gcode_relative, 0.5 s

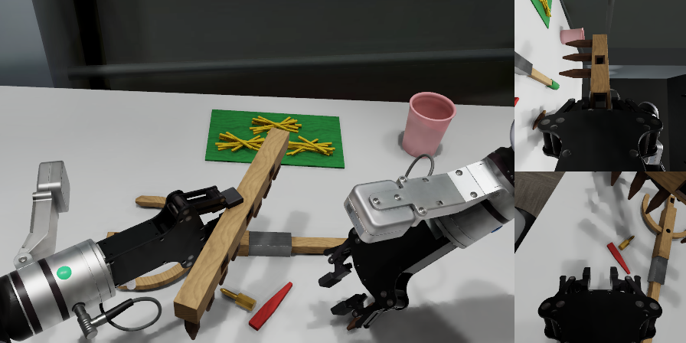R 404 -84 85, -7 64 -76, 94 29 16, 25. L 459 31 153, 53 -85 -1, 1 0 100, 24. Camera 89 35 577, 71 -6 -71, -3 -100 5

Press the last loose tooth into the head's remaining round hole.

T1 G91 G1 X10.6 Y-28.9 Z-18.3 A-12.0 B2.8 C12.3 S25.3
T2 G91 G1 X0.0 Y0.0 Z0.0 A0.0 B0.0 C0.0 S0.0
